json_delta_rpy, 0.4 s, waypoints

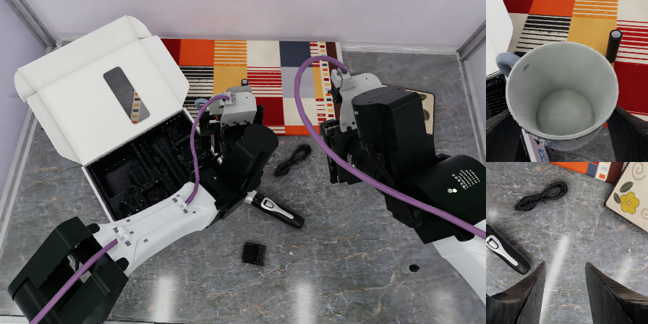R 346 -150 225, 63 15 -76, 31 -95 7, 36. L 460 63 125, 93 25 -26, 23 -97 -11, 71. Camera 129 8 757, 35 2 -94, 4 -100 0

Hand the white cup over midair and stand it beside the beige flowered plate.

{"right": {"position": {"x": 4.9, "y": 32.9, "z": 10.4}, "rotation": {"roll": -0.2, "pitch": 3.8, "yaw": 10.7}}, "left": {"position": {"x": -14.5, "y": -18.8, "z": 34.0}, "rotation": {"roll": -3.6, "pitch": -3.7, "yaw": -20.6}, "grip": 0.34}}
